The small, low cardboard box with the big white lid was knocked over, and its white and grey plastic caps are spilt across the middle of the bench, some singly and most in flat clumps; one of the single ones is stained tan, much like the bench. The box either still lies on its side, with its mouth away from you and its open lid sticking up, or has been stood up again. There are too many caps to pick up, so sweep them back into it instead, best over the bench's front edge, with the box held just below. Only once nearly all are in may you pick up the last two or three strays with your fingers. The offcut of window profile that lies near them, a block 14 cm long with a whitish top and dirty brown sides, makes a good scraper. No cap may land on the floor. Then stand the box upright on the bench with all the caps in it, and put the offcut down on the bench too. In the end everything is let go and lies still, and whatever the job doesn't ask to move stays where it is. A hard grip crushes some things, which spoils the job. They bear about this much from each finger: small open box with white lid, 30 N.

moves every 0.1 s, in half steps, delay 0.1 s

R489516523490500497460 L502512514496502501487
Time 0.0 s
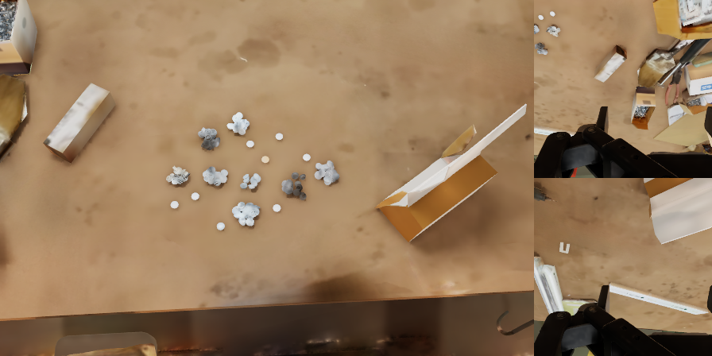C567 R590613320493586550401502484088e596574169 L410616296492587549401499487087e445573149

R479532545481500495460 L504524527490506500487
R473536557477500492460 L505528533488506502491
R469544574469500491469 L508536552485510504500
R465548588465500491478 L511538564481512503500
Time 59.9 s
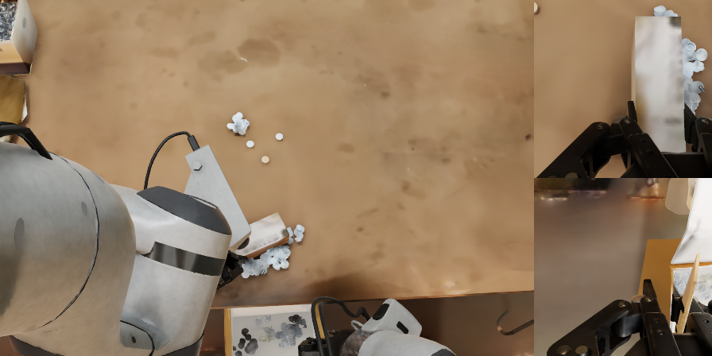C567 R519743274465591522406467488014e539614168 L488709307542589516542496409041e447556246

L485490478505502509490
L483490479505502509490
L483490481505502509490
L483490481505502509490
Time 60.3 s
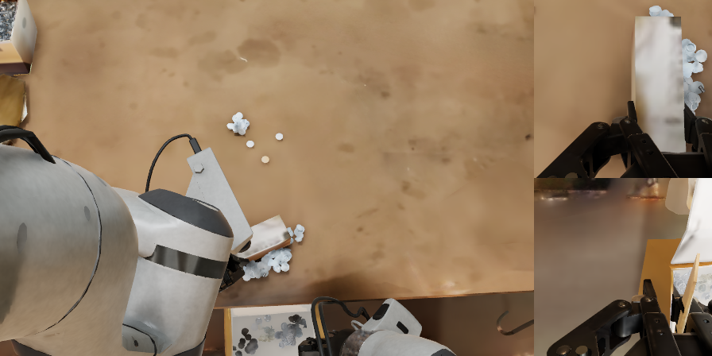C567 R519743274465591522406467488014e539614168 L488709306542590516542497409041e447555245

L487490482505500507490
L494490487503500505490
L497494491
hold
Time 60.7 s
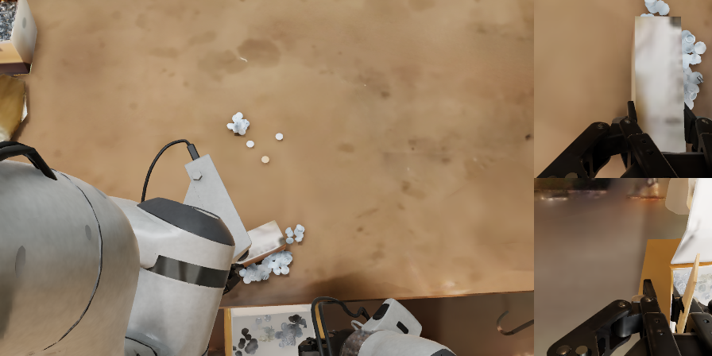C567 R519743274465591522406467488014e539614168 L487708303539590517541499409041e447554243

hold
L499504504
L501504504
L501504504
L501504504
L501504504
L501504504
L501504504
L501504504
L501504504
L501504504
L501502504
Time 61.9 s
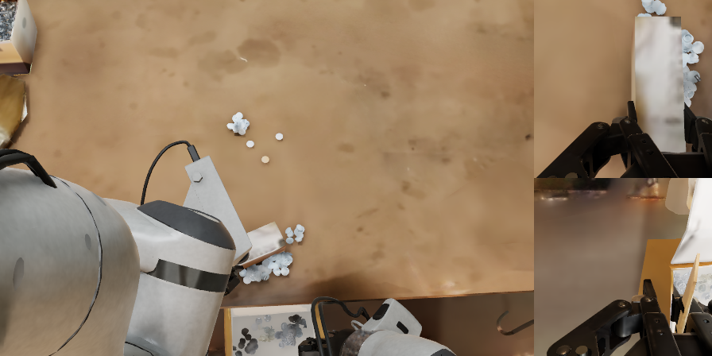C567 R519743274465591522406467488014e539614168 L487708303539591517541500409041e448554242

L499502504
hold
hold
hold
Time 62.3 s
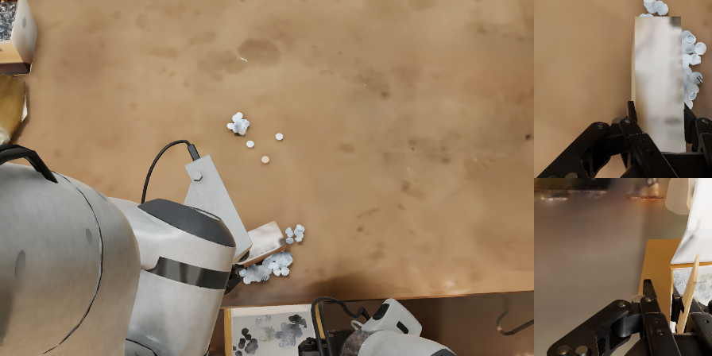C567 R519743274465591522406467488014e539614168 L487708303539590517542499409041e448554243

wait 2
R512498502
R524498502
R524498502 L502500488
R520500501 L504500476
R512502498 L512500457
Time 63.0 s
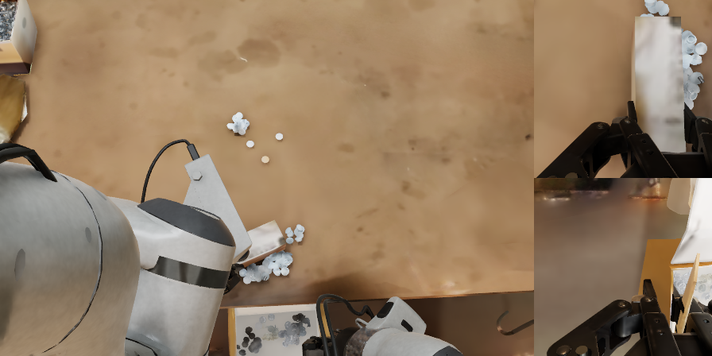C567 R521743275466591522406467488014e539614168 L487708304539590517542499409041e448554243

R507502497 L522500437
R505502497 L530498422
R505502497 L532498410501506504490
R505502497 L530494411501506504490
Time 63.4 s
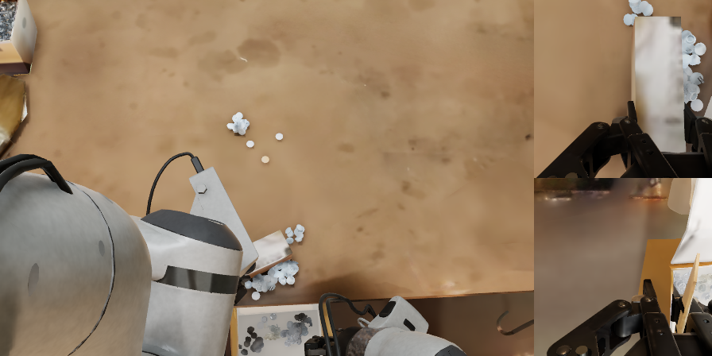C567 R522743275466591521406468488014e539614168 L491709296540590517543498410041e449554242

R504502499 L527488415503504505490
L525488417503504505490
Re493492509 L522488418506504503490
Re491492509 L513474453506504503490
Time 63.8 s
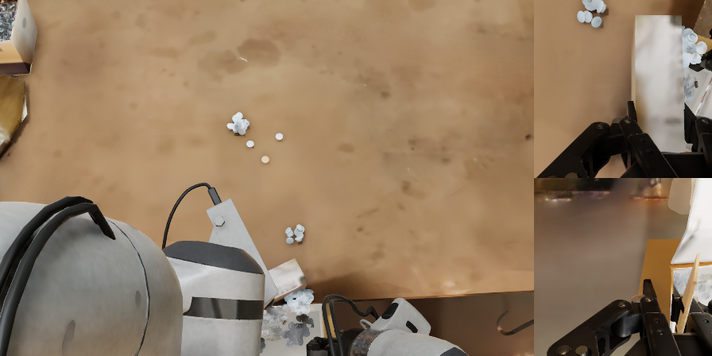C567 R522743275465591522406467489014e539614167 L496710285539591516543498410041e452553238

L504460488506504503490
L493450533504504503490
L489446561
L485448575
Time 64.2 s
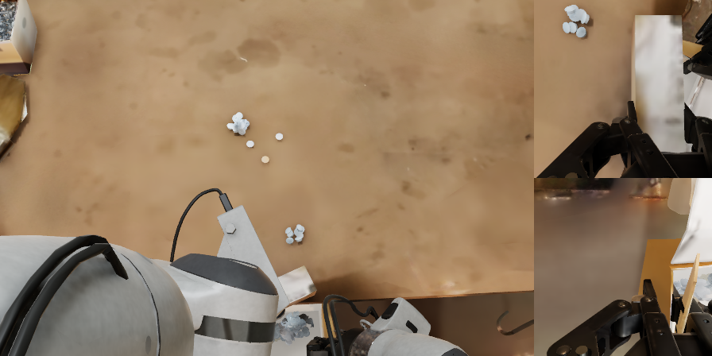C567 R522743275465591522406467487014e539614167 L497706287539591516541499409041e452552235

L486460554
L492474555502504498490
L499484561500508498490
R497500495 L504490578499510496490
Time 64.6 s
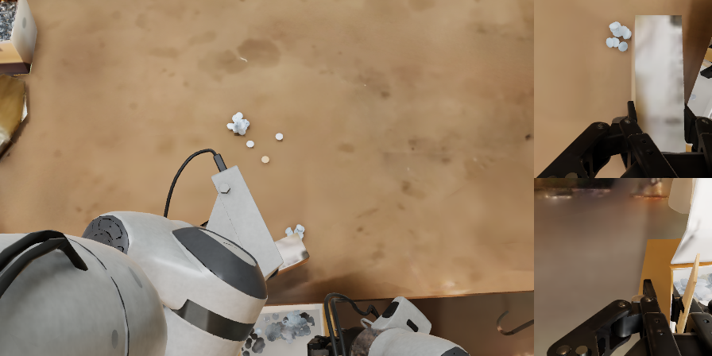C567 R523743275465591522406467488014e539614168 L495701298537591517540501408041e450551233

R495500493 L504496567499506496490
R495500493 L503504573497506495490
R497500495 L505510576496508497490
Re493492507 L507510586494510497490
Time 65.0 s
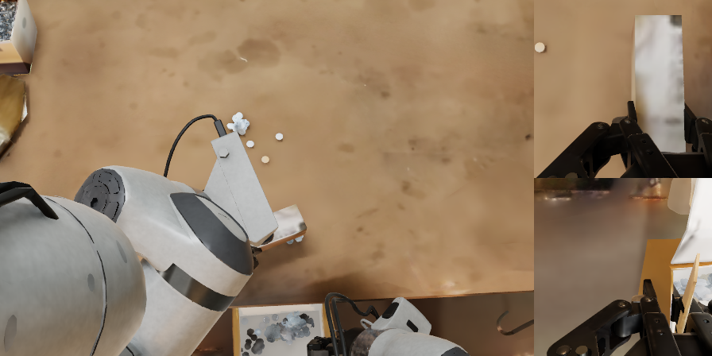C567 R522743275465591521406467488014e538613168 L494699309538591517536502407041e448552237

Re493494507 L507510572495508495490
L507510574495508495490
R501500504 L506510578495508495490
L507508586496510497490
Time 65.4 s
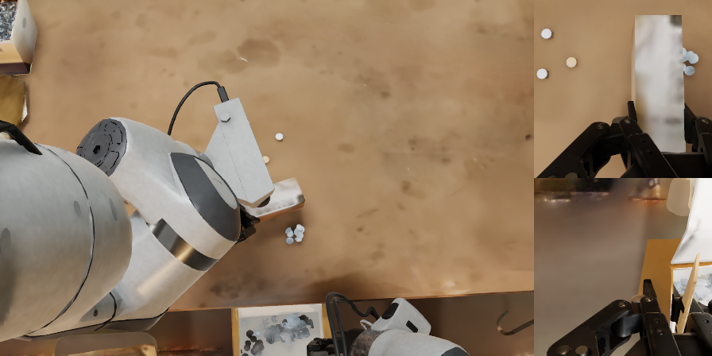C567 R522743274465591521406467488014e538612169 L493700321539591515532502405041e447555244

L507508572496508497490
L507510574494508497490
L508512578494508497490
L509510588494510497490
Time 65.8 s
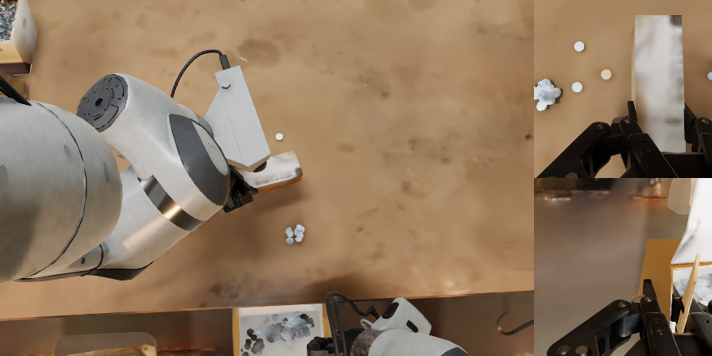C567 R522743275465591522406467488014e537612169 L493700333539591514528502404041e446558251

L509510572496508497490
L511512574496508497490
L513512577494510497490
L511512587494512499490
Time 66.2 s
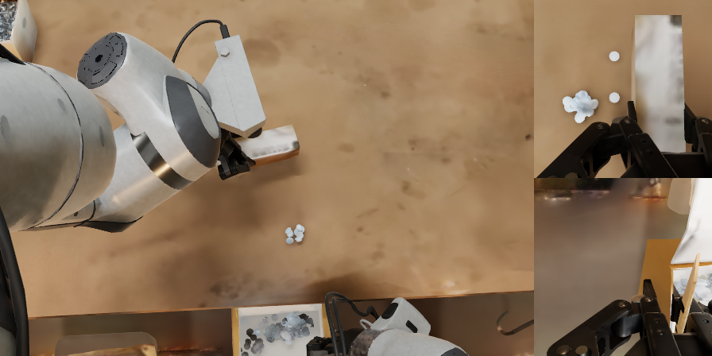C567 R522743275465591522406467488014e537612169 L492700347540591512524502403041e446563258

L509512574494510499490
L508514578496508499490
L510514580494510499490
L511514587494510499490
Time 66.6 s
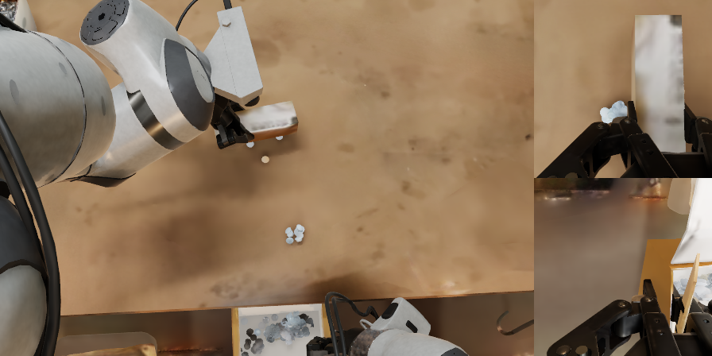C567 R522743275465591522406467488014e537612169 L492700359541591510520502402041e446568264

Re495494505 L511514574494510499490
Re495494505 L510514570496508499490
L509516558496508499490
L508514552496508499490
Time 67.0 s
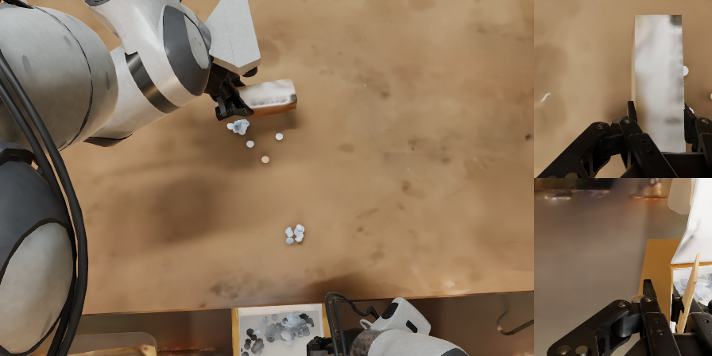C567 R522743275465591522406467488014e537612170 L492700370541591509517502401041e446574270

L510512544494506499490
L509512536494506499490
L508512527494506501490
L509512522496506501490
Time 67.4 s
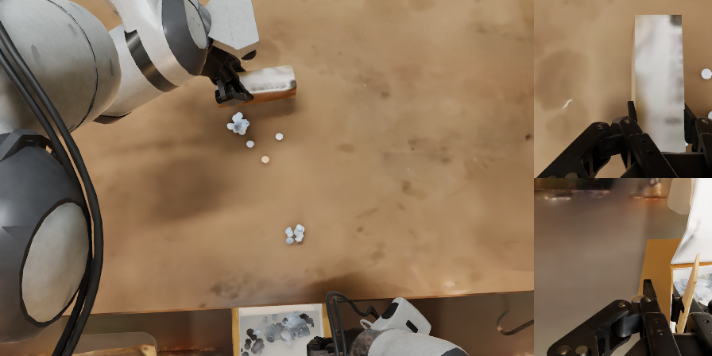C567 R522743275465591522406467488014e537612170 L492700376542590508515502401041e446578273

L508510517496504501490
L508510515496504501490
L506510515494504501490
L506510511494504501490
